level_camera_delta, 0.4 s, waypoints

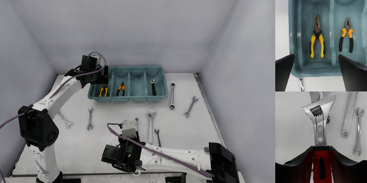R -22 678 209, -1 71 70, 98 -13 14, 33. L -234 616 574, 0 66 76, 100 0 0, 91. Camera 799, 0 79 62, 100 0 0

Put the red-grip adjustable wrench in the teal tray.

R491472506506501510467 L498502494497499499501
